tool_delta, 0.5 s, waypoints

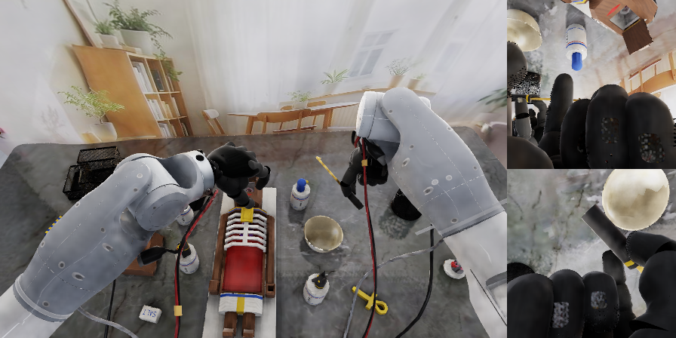R 217 556 413, -54 81 -25, -69 -59 -43, 12, tips -6 -141 211, 2 -151 192, -6 -114 116, 1 -118 100, 4 -112 83. L 0 508 371, 44 87 -22, 39 4 92, 33, tips -18 146 197, -8 180 189, -14 134 98, -5 130 90, 3 129 80. Camera 714, 0 75 66, 100 0 0

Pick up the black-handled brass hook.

R496554510461487510488t500500500m500500500 L494452494488520536501m500500500l500500500
